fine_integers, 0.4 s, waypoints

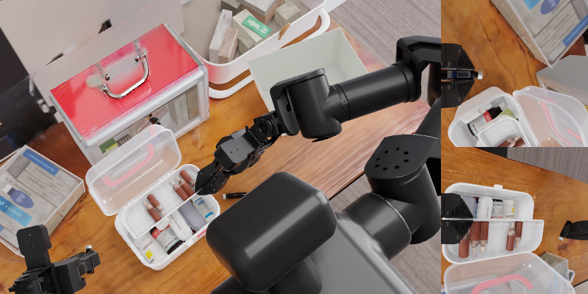R 316 -65 168, 11 62 -78, 99 2 16, 2. L 342 226 170, 29 -35 -89, -47 -87 19, 15. Camera -32 158 1305, 32 -25 -91, -62 -79 0
31617,-6468,16813,-18129,-19588,-7898,227,34249,22639,16963,27352,-6280,5424,1508

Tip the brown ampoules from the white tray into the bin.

31522,-7554,18001,-18109,-19570,-7911,0,34257,22635,16971,27356,-6282,5436,36
